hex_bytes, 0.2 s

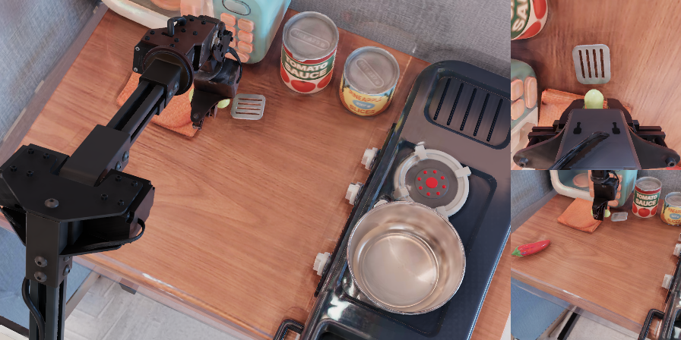R -53 813 440, 3 99 11, -24 11 -96, 22. Camera 854, 0 92 39, 100 0 0

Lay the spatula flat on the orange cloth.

7018167F07F27F07A8FFF
